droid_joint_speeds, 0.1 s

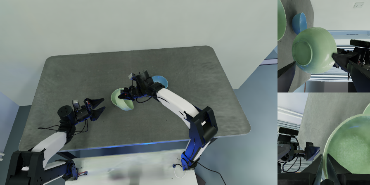R joints 34 95 76 -24 -38 37, 320 28 218, 14 83 -55, 27 -56 -78, 4. L joints -10 70 22 42 50 -83, 295 121 200, 52 -85 -9, 4 -8 100, 77. Camera -132 -39 948, 54 -4 -84, -8 -100 -1

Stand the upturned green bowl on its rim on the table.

[-0.22, -0.08, -0.23, 0.40, -0.42, 0.34, 1.00, -0.15, 0.46, 0.27, 0.20, 0.16, 0.04, 0.13]
